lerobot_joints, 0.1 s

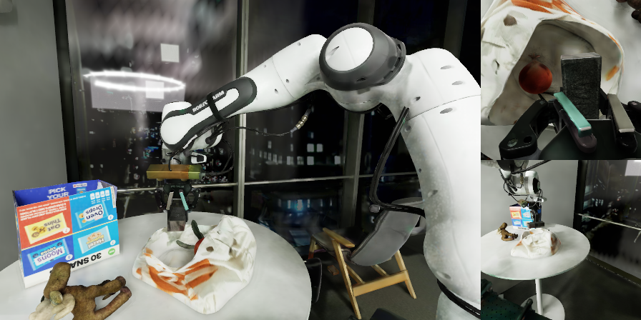R joints -11 27 28 -95 -15 119 60, 654 151 151, 1 0 -100, 62 78 0, 48. Camera 7 468 429, 75 -65 -13, -66 -75 2
{"j1.pos": -11.0, "j2.pos": 26.9, "j3.pos": 28.5, "j4.pos": -95.0, "j5.pos": -15.4, "j6.pos": 119.2, "j7.pos": 60.1, "grip.pos": 55}

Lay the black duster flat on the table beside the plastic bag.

{"j1.pos": -10.9, "j2.pos": 27.9, "j3.pos": 28.7, "j4.pos": -93.8, "j5.pos": -15.4, "j6.pos": 118.5, "j7.pos": 59.0, "grip.pos": 9}
